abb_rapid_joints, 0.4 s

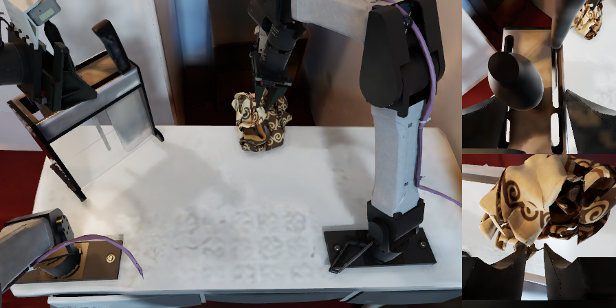R joints 27 119 101 -70 -12 27, 317 -96 96, -5 20 -98, -2 -98 -20, 21. L joints 13 52 61 -56 49 37, 229 246 261, 61 -63 -47, -71 -71 2, 72. Camera -200 18 653, 56 -5 -82, -5 -100 3
T_ROB_R: MoveAbsJ [26.5,118.6,101.3,-69.8,-11.8,27.4], vmax, fine, tool0;
T_ROB_R: g_MoveTo 21.0;
T_ROB_L: MoveAbsJ [13.4,51.8,61.3,-55.6,49.1,36.9], vmax, fine, tool0;
T_ROB_L: g_MoveTo 72.2;

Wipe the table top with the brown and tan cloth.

T_ROB_R: MoveAbsJ [29.4,108.4,87.1,-65.1,-8.7,30.0], vmax, fine, tool0;
T_ROB_R: g_MoveTo 0.0;
T_ROB_L: g_MoveTo 58.2;
